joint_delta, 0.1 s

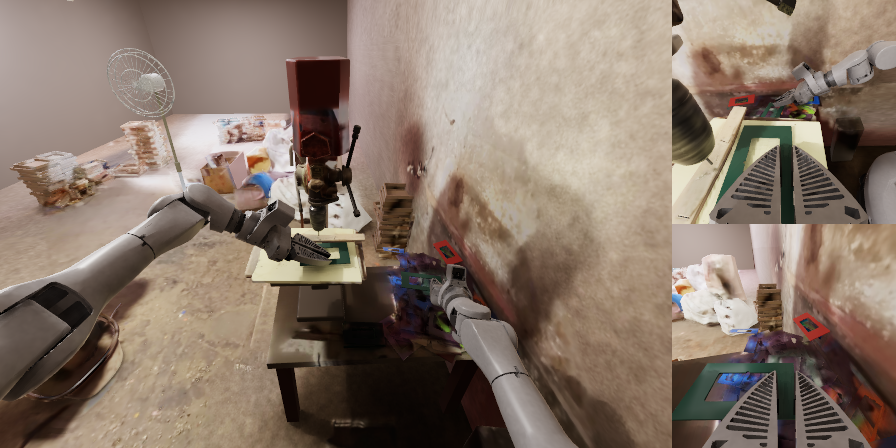R joints -43 -5 2 -80 10 -26 -9, 714 -330 -154, 86 -17 -49, -20 -98 0, 21. L joints 5 41 41 -74 -20 11 -69, 613 52 36, 16 -81 -57, -99 -11 -11, 14. Base. Camera 45 25 511, 84 0 -54, 0 -100 0

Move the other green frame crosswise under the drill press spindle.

R505500500516500510502479 L467507560525466468512486 B500500500
